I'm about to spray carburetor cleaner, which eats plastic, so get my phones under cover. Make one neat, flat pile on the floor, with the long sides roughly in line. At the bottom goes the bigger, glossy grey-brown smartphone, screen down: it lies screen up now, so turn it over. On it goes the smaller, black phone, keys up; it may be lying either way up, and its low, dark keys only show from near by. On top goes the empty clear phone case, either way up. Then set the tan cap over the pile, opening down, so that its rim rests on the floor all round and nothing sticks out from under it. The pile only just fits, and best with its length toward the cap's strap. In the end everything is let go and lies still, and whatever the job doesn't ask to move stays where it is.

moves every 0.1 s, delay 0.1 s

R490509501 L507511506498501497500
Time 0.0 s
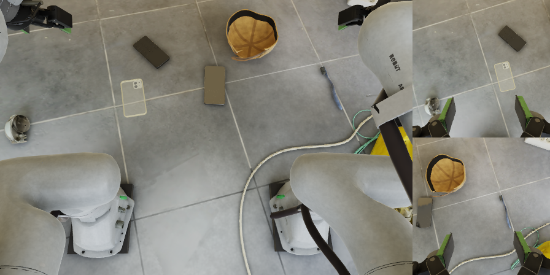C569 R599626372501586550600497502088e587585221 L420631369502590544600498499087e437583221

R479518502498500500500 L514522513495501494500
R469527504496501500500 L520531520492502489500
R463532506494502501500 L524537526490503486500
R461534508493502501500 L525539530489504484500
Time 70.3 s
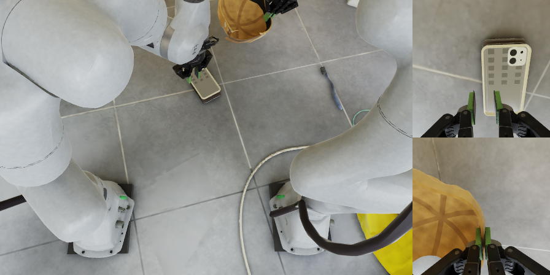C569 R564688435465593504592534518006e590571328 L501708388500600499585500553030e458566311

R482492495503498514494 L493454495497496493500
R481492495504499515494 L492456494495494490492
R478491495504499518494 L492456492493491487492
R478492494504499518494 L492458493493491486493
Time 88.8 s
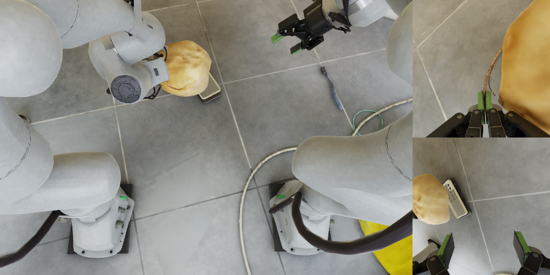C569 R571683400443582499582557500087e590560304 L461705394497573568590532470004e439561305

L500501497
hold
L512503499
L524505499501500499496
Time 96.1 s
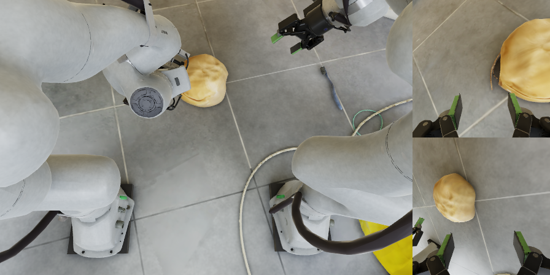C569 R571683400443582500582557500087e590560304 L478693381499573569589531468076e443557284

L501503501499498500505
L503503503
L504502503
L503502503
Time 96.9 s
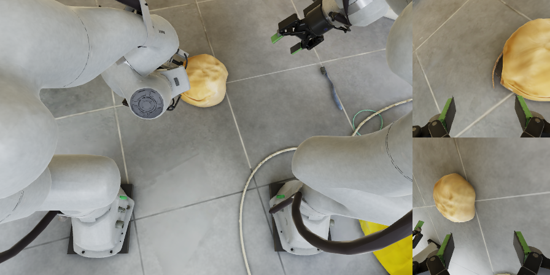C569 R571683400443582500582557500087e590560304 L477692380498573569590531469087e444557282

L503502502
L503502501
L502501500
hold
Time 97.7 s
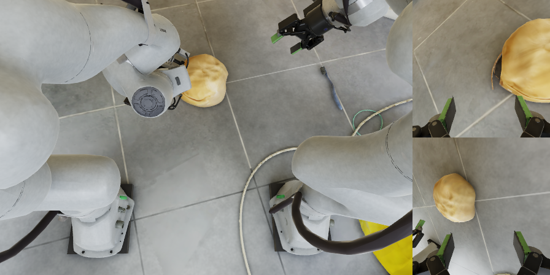C569 R571683400443582500582557500087e590560304 L478693381498573568590531469087e443557284

hold
hold
hold
hold
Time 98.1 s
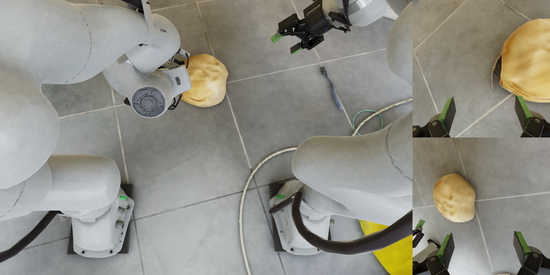C569 R571683400443582500582557500087e590560304 L478693381498573568590531469087e444557284

hold
hold
hold
hold
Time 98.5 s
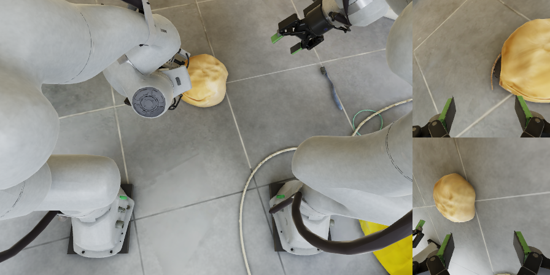C569 R571683400443582500582557500087e590560304 L478693381498573568590531469087e444557284

done
